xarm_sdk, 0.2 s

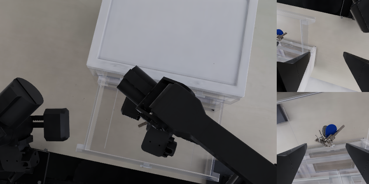R 152 -67 144, 4 -2 -100, 24 97 -1, 86. L 104 202 210, 23 -16 -96, -12 97 -19, 75. Camera 68 -18 869, 19 3 -98, 14 -99 0
right.set_servo_cartesian([152.0, -67.1, 144.1, -179.2, 2.5, 166.0])
right.set_gripper_position(850)
left.set_servo_cartesian([104.0, 201.9, 210.3, -168.8, 12.0, -170.8])
left.set_gripper_position(741)

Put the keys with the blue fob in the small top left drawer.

right.set_servo_cartesian([152.2, -68.4, 133.6, -178.9, 1.0, 169.0])
left.set_servo_cartesian([104.0, 202.0, 210.2, -168.8, 12.0, -170.8])
left.set_gripper_position(735)
